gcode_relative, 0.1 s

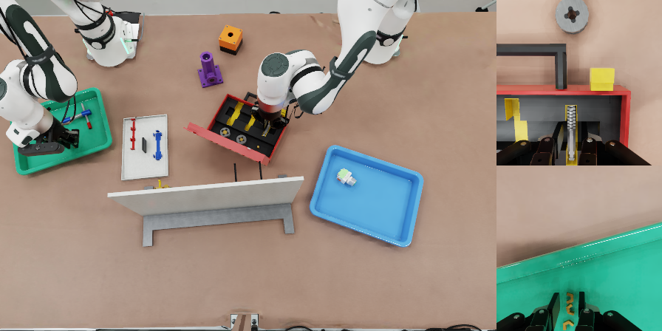R 409 -606 25, 0 0 -100, 11 -99 0, 26. L 342 94 25, 0 1 -100, 43 90 0, 24. Camera 850 35 1043, -33 -1 -94, 0 100 -1

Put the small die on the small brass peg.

T1 G91 G1 X-3.3 Y-3.8 Z10.9 A0.0 B0.0 C-1.4 S26.1
T2 G91 G1 X-0.7 Y-0.3 Z8.8 A0.0 B0.0 C0.0 S24.1
